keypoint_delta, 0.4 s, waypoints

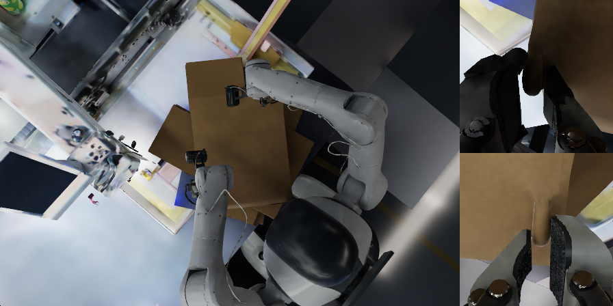R 119 1369 274, 13 99 2, -10 0 100, 11. L -107 1372 -63, -27 95 -17, 95 28 9, 9. Camera 1540, 0 100 5, 100 0 0

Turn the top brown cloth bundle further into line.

R464505501502500518497500495 L524503477498498490516503485
